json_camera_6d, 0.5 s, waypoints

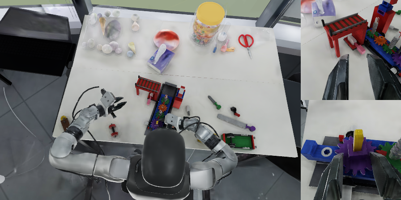R 46 118 984, -85 4 52, 19 -90 38, 33. L -123 3 903, 73 -36 58, 61 73 -31, 21. Camera 993, 2 -39 -92
{"right": {"position": [0.046, 0.118, 0.984], "rotation": [-0.490, -0.424, -0.762, 0.193, -0.905, 0.379], "gripper": 0.033}, "left": {"position": [-0.123, 0.003, 0.903], "rotation": [0.314, -0.583, -0.749, 0.607, 0.731, -0.314], "gripper": 0.021}}

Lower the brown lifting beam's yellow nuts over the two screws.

{"right": {"position": [0.060, 0.115, 0.970], "rotation": [-0.469, -0.424, -0.775, 0.196, -0.905, 0.377], "gripper": 0.034}, "left": {"position": [-0.122, 0.003, 0.903], "rotation": [0.314, -0.584, -0.749, 0.607, 0.730, -0.314], "gripper": 0.022}}
